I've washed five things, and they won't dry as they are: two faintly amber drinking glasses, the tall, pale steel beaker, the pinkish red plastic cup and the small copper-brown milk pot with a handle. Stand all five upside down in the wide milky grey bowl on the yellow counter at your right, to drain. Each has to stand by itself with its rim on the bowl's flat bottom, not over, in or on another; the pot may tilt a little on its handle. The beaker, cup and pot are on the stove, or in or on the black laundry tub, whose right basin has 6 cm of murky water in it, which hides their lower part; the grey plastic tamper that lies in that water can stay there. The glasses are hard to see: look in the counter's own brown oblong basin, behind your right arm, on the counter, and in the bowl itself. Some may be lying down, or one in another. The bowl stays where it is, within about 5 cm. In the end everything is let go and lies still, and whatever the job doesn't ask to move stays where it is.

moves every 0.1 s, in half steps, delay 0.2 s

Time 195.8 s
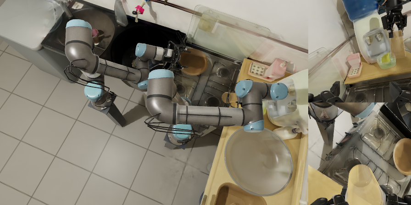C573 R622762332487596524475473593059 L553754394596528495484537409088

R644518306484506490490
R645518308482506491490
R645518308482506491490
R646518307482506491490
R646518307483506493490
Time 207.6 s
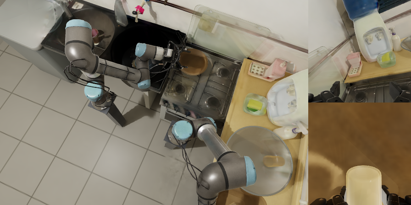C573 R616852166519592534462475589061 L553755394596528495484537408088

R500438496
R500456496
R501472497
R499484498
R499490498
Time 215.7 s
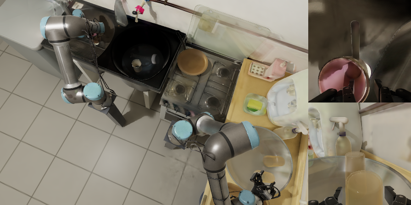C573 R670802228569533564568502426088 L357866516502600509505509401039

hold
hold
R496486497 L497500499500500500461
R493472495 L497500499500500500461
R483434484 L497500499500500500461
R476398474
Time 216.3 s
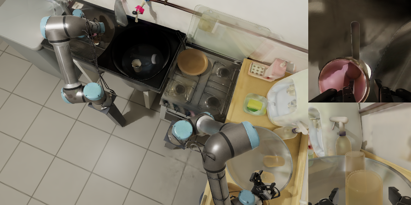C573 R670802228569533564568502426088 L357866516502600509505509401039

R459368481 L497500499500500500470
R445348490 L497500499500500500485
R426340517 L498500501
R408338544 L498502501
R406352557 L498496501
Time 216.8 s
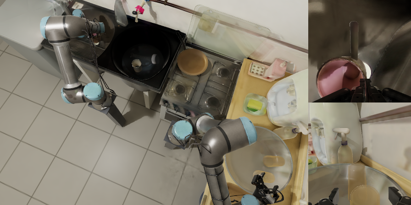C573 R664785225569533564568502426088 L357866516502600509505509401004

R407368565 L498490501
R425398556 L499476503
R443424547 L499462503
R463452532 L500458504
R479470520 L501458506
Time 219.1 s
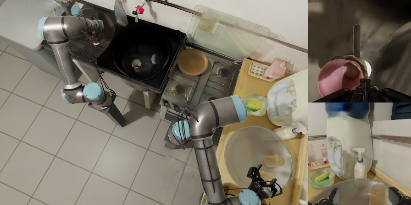C573 R647761238568535565568502427088 L356859517502600509505509401004

R394456688481476543500 L496400506
R384454705481474546500 L496392506
R379452712479474547500 L496386504
R378452715478474549500 L502366499501500497497
R376452715478472549500 L507348492
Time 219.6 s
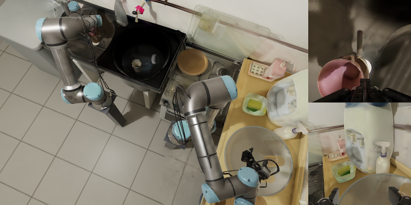C573 R633755264551553568575511435088 L356845518502600509505509401004

R374452716478472549500 L536328468506498486497
R373450715478472549500 L560314445509496478497
R373448715478472549500 L584306426514492470497
R373448715478474549500 L596304411516492465497
R373448713477474548500 L606302404517492462497
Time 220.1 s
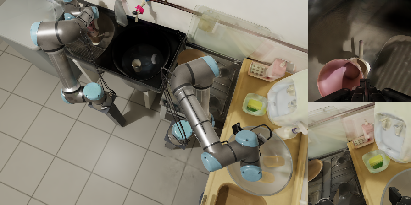C573 R615747297525570567579524444088 L361821514508599512507512401004

R371448714477474548500 L609302402517492462497
R371446714477472548500 L611302401517492462497
R370446712477472548500 L613302400517492462497
R370444712477472548500 L613304400516492461497
R370444712477472548500 L615306399518492460497
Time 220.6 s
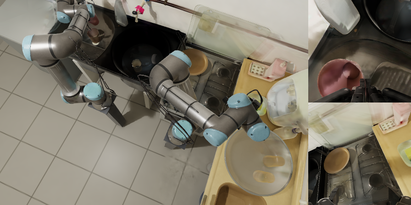C573 R596740329497580560579539452088 L376791500526594522514519403004

R372444711477472548500 L619314399517492458497
R373444713477472548500 L623322397519494457497
R371444714477472548500 L630336398518496455497
R372444715477472548500 L634348396518498452497
R370444716477472548500 L641362397519500450497
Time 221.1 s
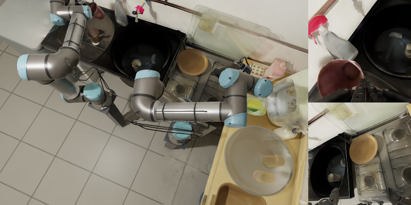C573 R578731361468582548574553458088 L394762485545584532523524406004

R370444716478472549500 L647374396520502447497
R370444716478472549500 L654388397521504444497
R370446716478472549500 L660400396522506442497
R373446713477474548500 L667414395521508440497
R373448710477474548500 L672426393522510437497
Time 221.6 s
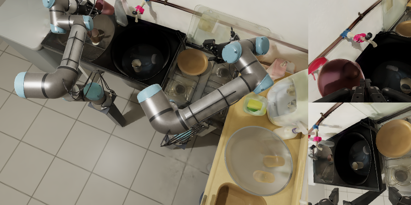C573 R560723393442575533564567462088 L416742471565565540530527409004

R387452688479476542500 L680440391523512435497
R397458669481478539500 L684452389525514434497
R420468630486484530500 L691466385526516431497
R440476598489488522500 L694476383526516428497
R462486562494492514500 L701492382527518426497
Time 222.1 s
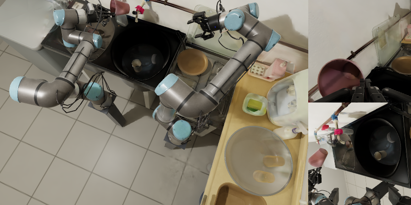C573 R543715422423562517553576462088 L443732456584534543534529410004

R479492538496494509500 L707504382527520421497
R488496520 L717512379528522418497
R494498510 L726520374531524415497
R498498505 L730524370531526410497
R499500503 L736528364532526408497
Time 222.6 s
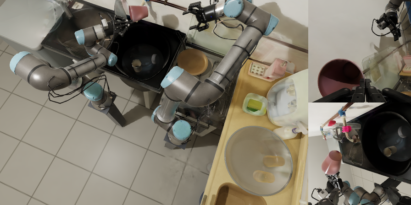C573 R538714429419557512549578461088 L471731442593499538536530412004

L720530368530526413497
L705532374528524418497
L667532393521520431497
L626532416516516447497
L577526445508510467497
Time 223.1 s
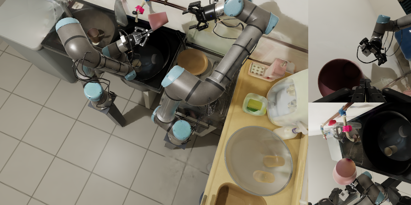C573 R538713430419557512549578461088 L499733428589463525537529412004

L543518469504506482497
L523512484503502492497
L512508494
L508506498
L504504500
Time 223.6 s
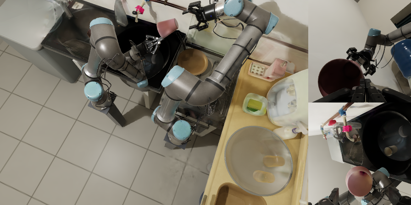C573 R538714430419557512549578461088 L511736420582446518538527411004

L503502501
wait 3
R488504499501502497500
R476510501
R452524502503504496500
R431538506504504496500
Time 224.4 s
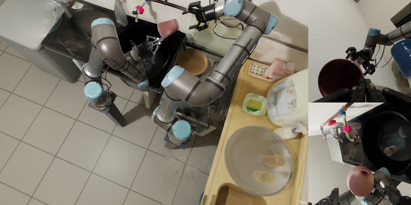C573 R538714430419558512550578461088 L511736419582446518538527412004

R421546509503504496500
R420552509
R431546510
R444540508
R459528507
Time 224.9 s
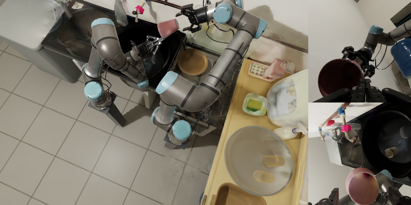C573 R528720431421559515550577461088 L511736420582446518538527412004

R471520504
R481512503500500500460
R487506502500500500460
R492504502500500500460
R494502501
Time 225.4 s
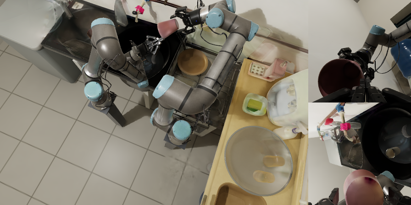C573 R523723431421559515550577461088 L511736420582446518538527412004

R496502502500500500460
R498500501500500500460
R498500501500500500460
R497500499500498500460
L500502500500500500535
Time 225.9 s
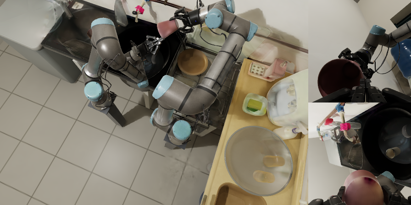C573 R523724432421559515550577461067 L511736420582446518538527412004

L500502500500500500535
L500502500500500500535
L500502500500500500535
R514506488499500498490 L487512497498500501528
R528510475500500496490 L474522493498500501513
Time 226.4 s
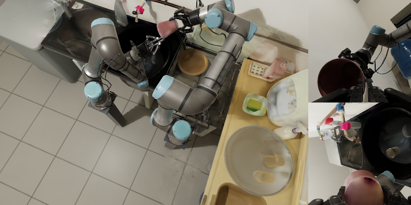C573 R522723431421559515551577461067 L511736419582445518538527412018

R560524438501502488490 L444536495496498506500
R592534402503502483490 L419546499495498512500
R618542370502502477490 L416520534488490538500
R637550350502502472490 L423492568482482561500
R647554338501502470490 L433472594476478577500
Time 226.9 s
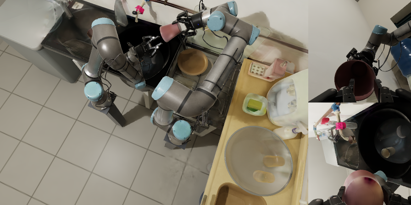C573 R528726425423562515554575461067 L506740419583448519538527411039

R613542373500500478490 L448472587479480569500
R615544370502500477490 L447474594476480573500
R581530407501500484490 L456482576480486557500
R594536394502500481490 L433506584480488562500
R609540379501502479490 L411528590480490566500
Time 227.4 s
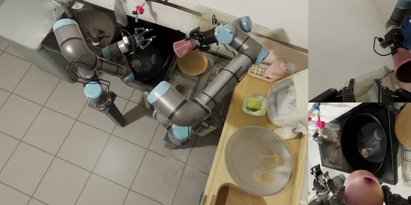C573 R549733403433573516564567462067 L496737432593484533536531412039

R628548359501502475490 L379568597481492568500
R642552343502502472490 L353598599482496570500
R649556335501502470490 L335620599482498570500
R652556331502502470490 L324634599483500567500
R654558330502502468490 L318638597483500567500
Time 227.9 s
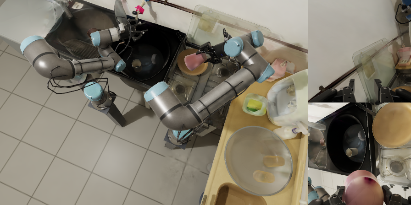C573 R567740384442580517571559462067 L481746447591520537528534410039

R655558327502502468490 L315642596482502565500
R655558327502502468490 L315642596482502565500
R656558326502500468490 L315644596482502565500
R655556325500500469490 L315646596482502565500
R655556325500500469490 L315646596482502565500
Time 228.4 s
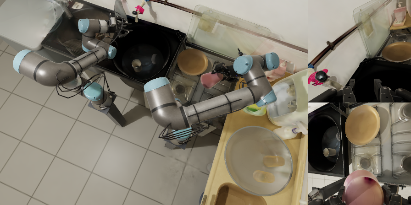C573 R591748358457588518580547462067 L454767462577554533516534407039

R655556325500502469490 L315646596483502567500
R655556325502502470490 L315646596483502567500
R655558325502502470490 L315646596483502567500
R655558325502502470490 L314646597483502567500
R655558325502502468490 L314646597483502567500
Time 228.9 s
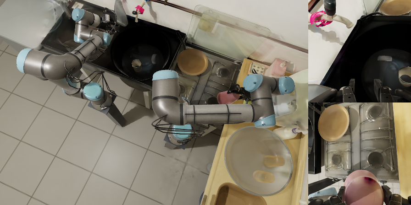C573 R612756335470594519586535462067 L430787476557577528506530405039

R655558325502502468490 L314646597482502570500
R655558325500502469490 L314646597482502570500
R655558325500502469490 L314646597482502570500
R655558325500502469490 L313646600483502569500
R655558325502502470490 L313646600483502567500
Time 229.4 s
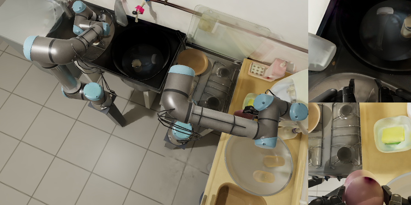C573 R638765307488597520590519462067 L399811492522596519495521402039

R652562331502500470490 L316646598483502567500
R647566335502500470490 L320646596483502565500
R624582361501500475490 L340650583486502556500
R599600387501500479490 L361656571488502547500
R567610424500502487490 L394648552491502531500
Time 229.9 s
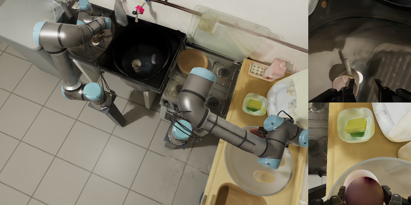C573 R661775282503598521592506462067 L372833507488599510489509401039

R539618453501502493490 L422640535495500521500
R520600474 L447612520498500510500
R509582487 L465586511
R504554494 L479556506
R501534497 L488532504
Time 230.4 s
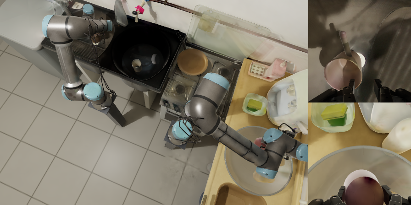C573 R669789273508597521592500462067 L359852513476597507487504401039

R499518498 L493516504
R499510498 L496508502
R499506498 L498504501
R499504498
hold
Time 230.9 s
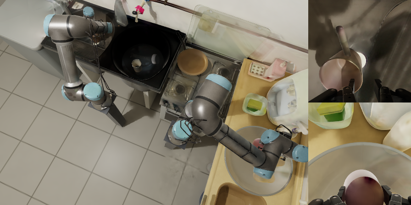C573 R669794273508597521592500461067 L358858514475597507487504401039

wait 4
R500512500 L496506502501502497500
R500524500502500499490 L490514503502502495500
R500546500503500496490 L485538505502502495500
R500564500504500496490 L481560507502502495500
R500566500504500496490 L481568507
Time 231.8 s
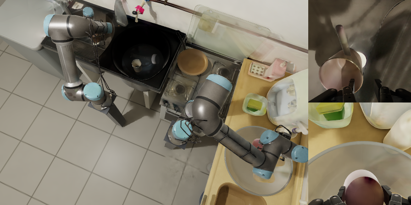C573 R669796273509597522592500461067 L357859514476597508487505401039

R500562500 L483570506
R501546502 L485566505
R501534502 L487562505
R501522502 L490550503
R500512500 L493540504
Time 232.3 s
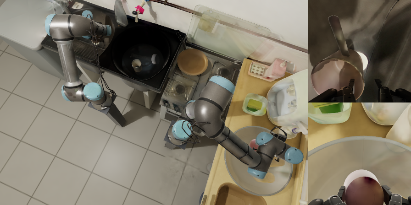C573 R669804273511597523592499461067 L354868515478597508486506401039

R500506500500500500521 L496526502499500498462
R500502500500500500521 L498516501499500498462
R500500500500500500521 L498510501499500498462
R500500500500500500521 L500506500
R500500500500500500521 L500504500500500500470
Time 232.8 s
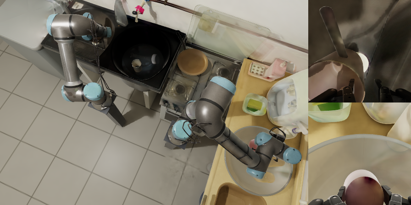C573 R669806273511597523592499461067 L353873515478597508486505401031

R500500500500500500506 L500502500500500500485
L500502500500500500495
L500500500500500500495
R498484496 L501484497500500500495
R498468492 L501468497
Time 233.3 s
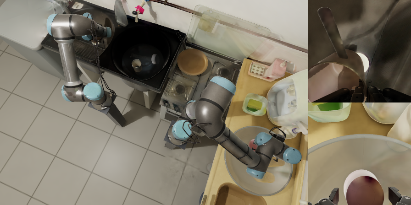C573 R669806273511597523592499461088 L353874516478597508486506401006

R491428482 L501424497
R489388474 L500382500
R473364487501498502460 L501344502
R456350502502496504460 L501320502
R428356543502492508460 L502306499
R403364578504490512490 L504298500
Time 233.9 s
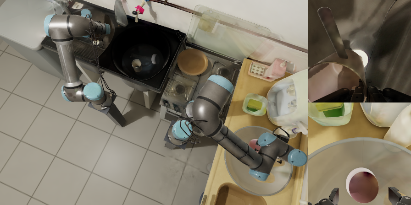C573 R667793270510597524592500461088 L353860515478597508486505401006

R382376612504486516465 L515296495505502497495
R368386637505486518481 L526298489509504495495
R358392648505484518500 L544300480517508494495
R354396655505484518500 L558304473521510492495
R352396658505484518500 L578310460528514488495
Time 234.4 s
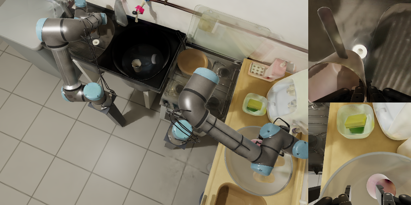C573 R651775285501596527594508467046 L355831515480597510486507401006

R350398659505484520500 L593316453531518486495
R350398659505484520500 L614322442537522481495
R350398659505484520500 L628324435543524478495
R350398659505482520500 L643328428548526476495
R350398659505482520500 L652330423553528476495
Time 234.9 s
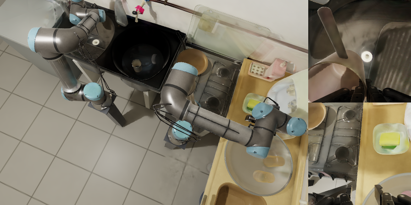C573 R629760308489595529595518475044 L368803509488596527479524405006

R348398660505482520500 L657330420554528475495
R347398658505484520500 L658330418554528475495
R347398658505484520500 L660332417554530473495
R347396658505484520500 L661334416554530473495
R347396658505484518500 L663340415554530470495
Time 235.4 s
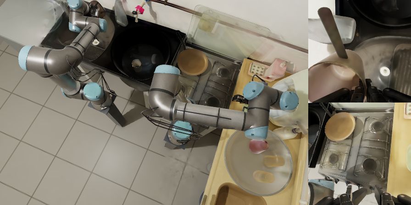C573 R610746330478593530595528484044 L388780499504587549471548417006

R349398657505484518500 L667344413554530470495
R347398658505484518500 L668352410555528467495
R348398656505482520500 L671358409554528466495
R348398656504482521500 L673366408555528463495
R346398657504482521500 L676372409554528461495
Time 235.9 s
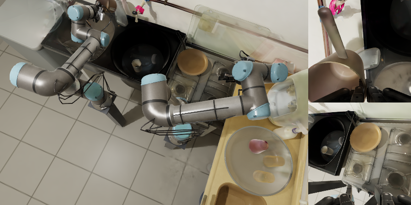C573 R585729357465589531592538493044 L416755486527565571470575442006

R346398657504484521500 L679382407553528459495
R346398657505484520500 L681388406554528457495
R348400656505484520500 L685398404553530455495
R350400655505484520500 L686404403554530452495
R364410639505484518500 L690414401553530450495
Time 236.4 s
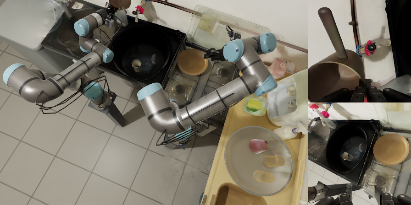C573 R563714381454584529588548502044 L443737473548536580480593470006

R377420625504486516500 L692422400552530449495
R405438595504490512500 L695434399551530445495
R427452573503492510500 L696442396550532443495
R454468546501496506500 L700452394549532442495
R471480526 L701460393551532441495
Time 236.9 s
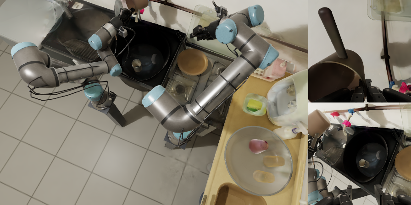C573 R547703398446579528583554509044 L470725460564502577500600497006

R484488513 L705466391550532439495
R492494506 L708474392551532436495
R495496503 L706482393549534437495
R496498502 L706488393549534437495
L685492404544530442495
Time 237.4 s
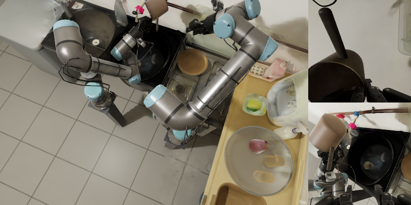C573 R542701403443578527582556510044 L501718445571463560532593520006

L664496412541528448495
L627498431531520460495
L594500448523516470495
L561500465515510481495
L536498477510506488495
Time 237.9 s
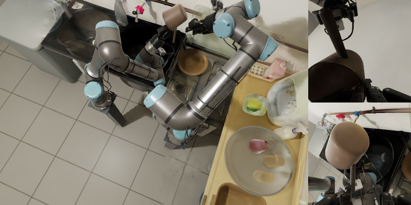C573 R542700403443578527582556510044 L530717431562431537561572532006

L518498486505504493495
L508498494
L504498496
hold
hold
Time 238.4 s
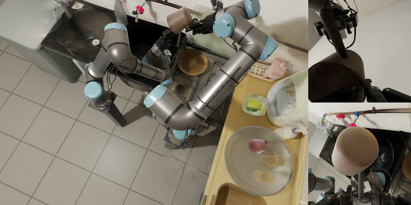C573 R542700403443578527582556510044 L534717429560427533566568533006

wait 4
R492510502
R484520504
R467542510497502499500
R453560517
R446568521
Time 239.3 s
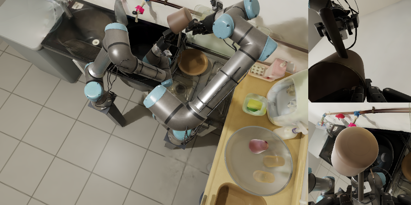C573 R541702403444578527582556510044 L534717428559426532566568533006

R444572522
R452562520
R459552516
R471538513
R479526508
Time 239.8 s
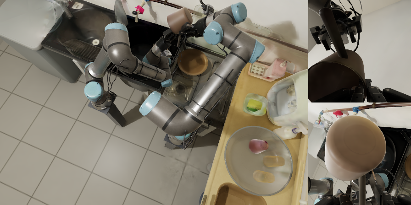C573 R534712406444578527582556509044 L534717428560426532566568533006

R487516505498500501460
R491508505498500501460
R495504503500500500460
R496502502
R496502502500500500465
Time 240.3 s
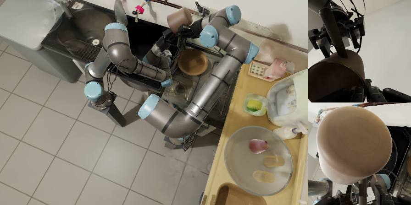C573 R531715407444578526582556508035 L534717428559426532566568533006

R498502501500500500480
R497500499500500500485
R497500499500500500485
R499500498500500500485
hold
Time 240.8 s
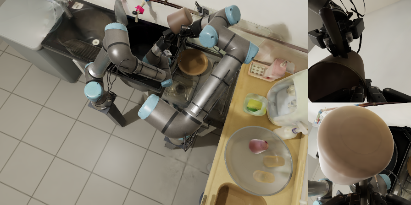C573 R531715407444578527582556509016 L534717428559426532566568533006

L499500498500500500533
L499500498500500500533
L499500498500500500533
L499500498500500500533
L488514495500500500527
L479526490500500500511
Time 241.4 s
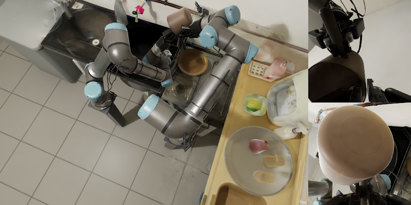C573 R531715407444578527582556508016 L534716428559426532566568533027

L455560482501498506500
L435592479502498513500
R506502495 L428624499507492541500
R513504487501498497490 L425646520513488565500
R529514465501498493490 L430660547519484591500
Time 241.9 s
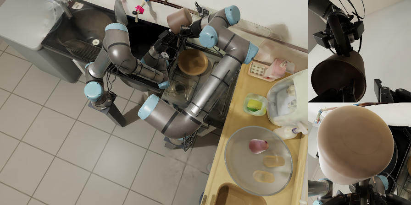C573 R531715407444578526582556509016 L528724426562428532564569534039

R545524443500496491490 L429666568524480609500
R568536414502496486490 L430672578525480620500
R588544390503494483490 L428676584526480626500
R602552370503494479490 L423680577527484628500
R612558358503494479490 L417682571525486629500
